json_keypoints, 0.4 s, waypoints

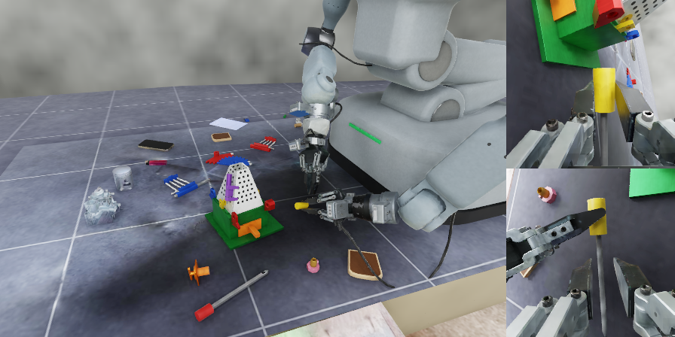R 244 75 100, 26 50 -82, 31 -85 -42, 21. L 288 108 79, 63 -71 -31, -8 -46 88, 18. Camera 642 747 584, -28 -83 -48, -95 31 0
{"right": {"points": [213.1, 14.9, 198.7, 237.4, 92.9, 108.4, 250.2, 57.8, 91.0]}, "left": {"points": [211.9, 192.8, 116.4, 286.3, 99.0, 95.5, 289.2, 116.4, 62.1]}}

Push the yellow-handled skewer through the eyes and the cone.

{"right": {"points": [243.5, -53.6, 231.5, 262.4, 36.3, 151.0, 286.3, 2.1, 131.6]}, "left": {"points": [217.9, 216.2, 126.9, 292.8, 127.0, 96.4, 294.2, 136.5, 78.8]}}
